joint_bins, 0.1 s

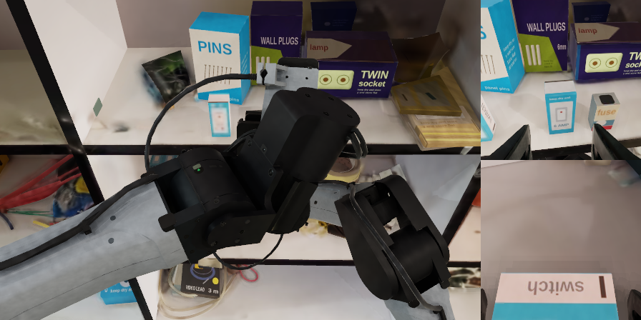R joints 32 141 100 -5 -33 -30, 459 114 19, 20 77 -60, 97 -25 0, 97. L joints -61 92 97 -31 -55 -22, 325 -20 395, 97 -6 -25, -6 -100 1, 42. Camera -80 1 728, 70 7 -71, 7 -100 -3

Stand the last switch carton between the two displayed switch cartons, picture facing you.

128 128 128 128 128 128 240 128 128 128 128 128 128 110
